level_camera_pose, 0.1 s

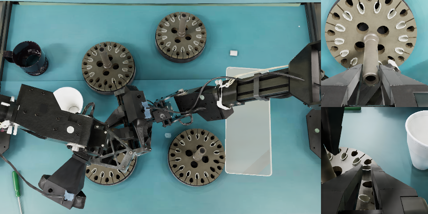R -127 727 146, -91 33 -26, -27 0 96, 8. L -120 688 102, -1 100 1, -90 -1 44, 16. Camera 797, 1 96 28, 100 -1 0
R468682286409533474473500596008 L470672275499600501410499544016

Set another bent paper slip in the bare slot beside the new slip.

R469685287410534474473501596000 L470672275499600501410499544000
